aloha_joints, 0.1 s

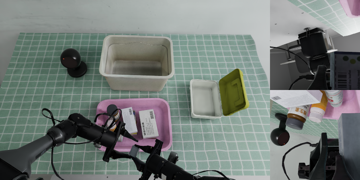R joints 83 67 -26 -94 25 -90, 128 -5 160, 50 70 -51, -86 41 -29, 33. L joints -27 87 -38 -76 61 -33, 147 14 136, -24 -84 -49, 87 -40 27, 55. Camera 5 -3 862, 46 0 -89, 0 -100 0
[-0.472, 1.512, -0.661, -1.318, 1.073, -0.572, 0.55, 1.444, 1.175, -0.461, -1.641, 0.432, -1.570, 0.33]

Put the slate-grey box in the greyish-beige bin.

[-0.338, 1.419, -0.674, -1.180, 1.163, -0.652, 0.56, 1.444, 1.175, -0.461, -1.641, 0.432, -1.570, 0.27]
